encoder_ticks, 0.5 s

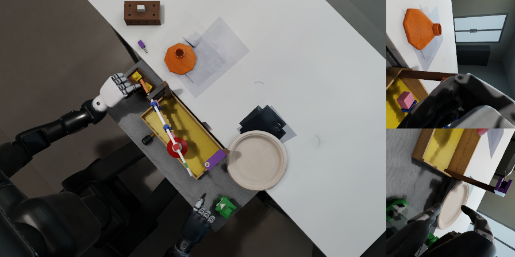R joints -2 -45 33 -24 -64 22 -20, 385 -190 95, 75 34 -57, 41 44 80, 31, tips -12 84 178, -16 134 188, -23 87 125, -40 84 125, -57 84 116. L joints -9 22 -13 1 76 4 42, 450 228 142, 91 -34 -23, 20 -10 97, 0, tips 21 106 167, 22 136 171, 26 104 118, 46 107 114, 62 108 107. Camera 437 -63 1102, 6 8 -100, 80 -61 0
2020,1540,2424,1777,1320,2293,1818,31,-12,84,178,-16,134,188,-23,87,125,-40,84,125,-57,84,116,1945,2299,1902,2061,2910,2097,2520,0,21,106,167,22,136,171,26,104,118,46,107,114,62,108,107

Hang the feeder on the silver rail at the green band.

2086,1511,2343,1860,903,2258,1772,37,-12,84,178,-16,134,188,-23,87,125,-40,84,125,-57,84,116,1945,2299,1902,2061,2910,2097,2520,0,21,106,167,22,136,171,26,104,118,46,107,114,62,108,107
